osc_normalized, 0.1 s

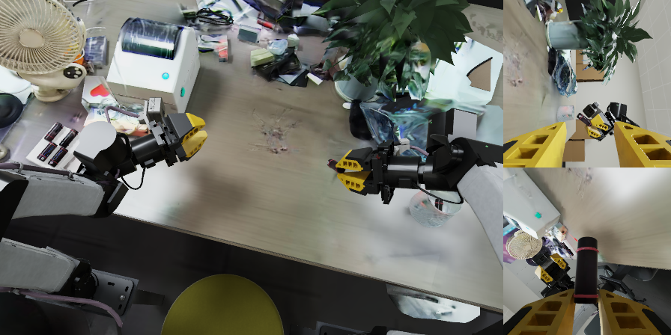R 310 -168 179, 13 80 -58, -62 -39 -68, 17. L 332 129 176, 64 -77 1, -1 0 100, 38. Camera 24 -7 698, 43 3 -90, 20 -98 7

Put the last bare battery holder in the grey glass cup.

[0.001, -0.072, 0.003, -0.048, 0.046, -0.032, 0.92, -0.009, 0.014, 0.001, 0.000, 0.000, 0.000, 0.17]
